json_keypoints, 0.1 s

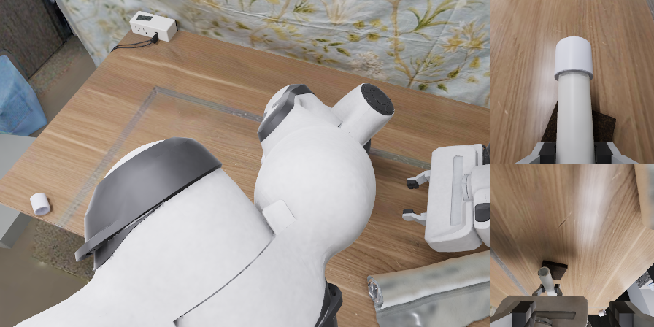R 538 -196 167, 0 73 -68, -100 0 0, 56. L 602 22 62, -1 35 -94, 100 1 -1, 27. Camera 146 -5 773, 51 18 -84, 33 -94 0
{"right": {"points": [538.1, -284.2, 248.2, 576.1, -196.3, 166.5, 500.3, -196.1, 166.7]}, "left": {"points": [604.0, -19.7, 174.5, 625.8, 22.0, 61.6, 579.0, 21.8, 62.2]}}

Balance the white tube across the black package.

{"right": {"points": [538.3, -284.2, 248.3, 577.8, -196.3, 166.6, 498.7, -196.0, 166.9]}, "left": {"points": [607.2, -18.9, 146.5, 626.5, 22.1, 33.5, 586.0, 21.9, 33.8]}}
